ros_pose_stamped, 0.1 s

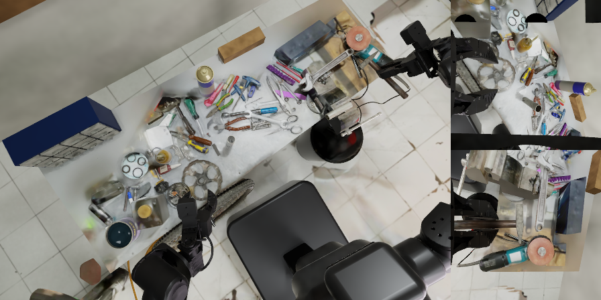R 442 -561 179, 24 6 -97, 22 -98 0, 21. L 379 240 220, 46 -21 -86, -41 -91 0, 58. Camera 397 134 1110, 8 -5 -100, -49 -87 0
right_pose: {position: {x: 0.4425, y: -0.5607, z: 0.1793}, orientation: {x: -0.986, y: -0.110, z: -0.123, w: 0.015}}
right_gripper: {position: 0.0212}
left_pose: {position: {x: 0.3788, y: 0.2396, z: 0.2199}, orientation: {x: 0.945, y: -0.200, z: 0.254, w: 0.055}}
left_gripper: {position: 0.0580}

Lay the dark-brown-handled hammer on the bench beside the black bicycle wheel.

right_pose: {position: {x: 0.4452, y: -0.5349, z: 0.1993}, orientation: {x: -0.981, y: -0.145, z: -0.128, w: 0.022}}
right_gripper: {position: 0.0042}
left_pose: {position: {x: 0.3788, y: 0.2396, z: 0.2198}, orientation: {x: 0.945, y: -0.200, z: 0.254, w: 0.055}}
left_gripper: {position: 0.0583}
